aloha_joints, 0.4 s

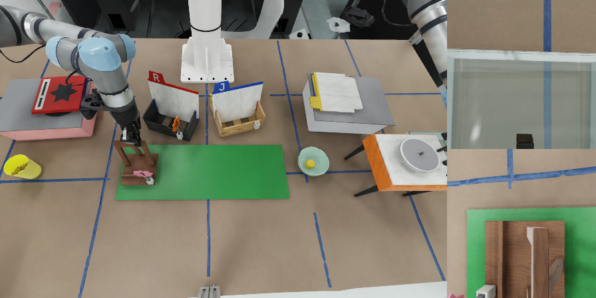R joints 41 -63 108 -92 105 153, 523 -235 166, 25 -1 -97, -97 3 -25, 13. L joints -89 -103 -57 -113 -136 -90, 566 922 123, 0 0 -100, 100 -4 0, 14. Camera 853 14 801, -42 6 -91, 5 100 4
[-1.560, -1.802, -0.991, -1.964, -2.376, -1.571, 0.17, 0.722, -1.102, 1.882, -1.602, 1.830, 2.670, 0.15]

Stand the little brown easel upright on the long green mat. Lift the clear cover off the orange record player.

[-1.554, -1.807, -0.967, -1.992, -2.383, -1.589, 0.00, 0.716, -1.104, 1.871, -1.588, 1.827, 2.675, 0.00]
